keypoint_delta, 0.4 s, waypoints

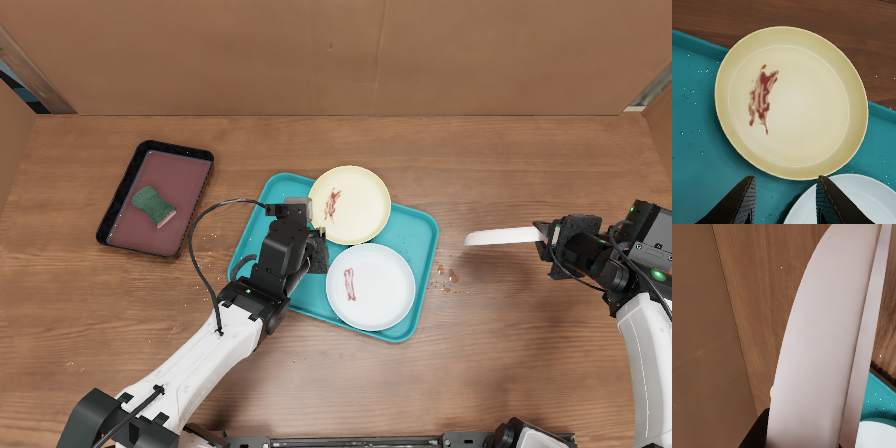R 360 659 285, -25 69 68, -4 70 -72, 14. L -29 715 298, 32 60 73, 94 -32 -14, 28. Camera 859, 1 91 40, 100 -1 0

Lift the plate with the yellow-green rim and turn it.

R629581440493426534498416568 L443515603521555410525567394
